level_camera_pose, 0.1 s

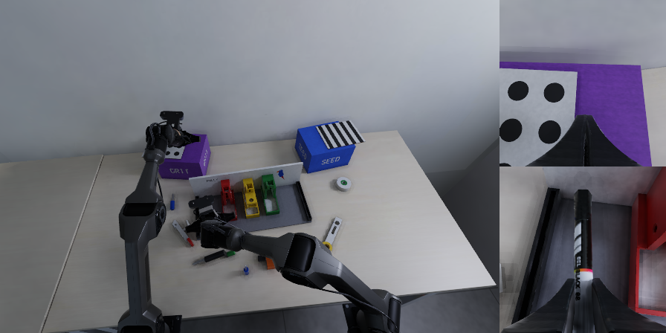R -167 820 415, -19 77 61, 96 0 29, 13. L -277 703 692, 6 77 64, 100 -1 -8, 0. Camera 874, -2 79 62, 100 3 0
R458705354481577561596500529013 L431676423506577564600499492000

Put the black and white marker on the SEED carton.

R461695355480576562596501529000
